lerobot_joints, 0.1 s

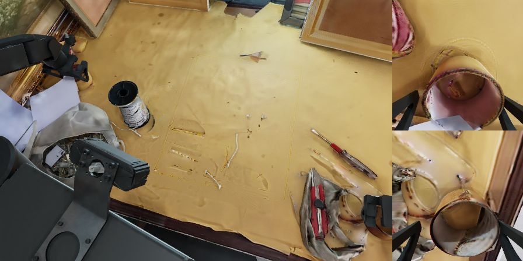R joints -85 80 114 -100 -86 -3 55, 452 -449 46, 10 4 -99, 31 -95 -1, 99. L joints 81 -77 -112 77 102 11 -55, 480 573 35, 9 2 -100, 24 -97 0, 99. Torso joints 20. Base. Camera 169 -177 759, 37 31 -88, 47 -88 -11
{"right_j1.pos": -84.9, "right_j2.pos": 79.7, "right_j3.pos": 114.5, "right_j4.pos": -99.8, "right_j5.pos": -85.8, "right_j6.pos": -3.3, "right_j7.pos": 55.1, "right_grip.pos": 99, "left_j1.pos": 81.4, "left_j2.pos": -77.0, "left_j3.pos": -111.8, "left_j4.pos": 76.9, "left_j5.pos": 101.7, "left_j6.pos": 10.9, "left_j7.pos": -54.5, "left_grip.pos": 99, "t1.pos": 20.0, "forward.pos": 0.0, "left.pos": 0.0, "turn_left.pos": 0.0}

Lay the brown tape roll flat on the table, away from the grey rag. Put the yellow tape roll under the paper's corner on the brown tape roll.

{"right_j1.pos": -84.9, "right_j2.pos": 79.5, "right_j3.pos": 114.7, "right_j4.pos": -99.5, "right_j5.pos": -85.8, "right_j6.pos": -3.3, "right_j7.pos": 55.1, "right_grip.pos": 99, "left_j1.pos": 81.4, "left_j2.pos": -76.4, "left_j3.pos": -111.7, "left_j4.pos": 76.8, "left_j5.pos": 101.7, "left_j6.pos": 10.9, "left_j7.pos": -54.5, "left_grip.pos": 99, "t1.pos": 20.0, "forward.pos": -0.2, "left.pos": 0.0, "turn_left.pos": 0.0}
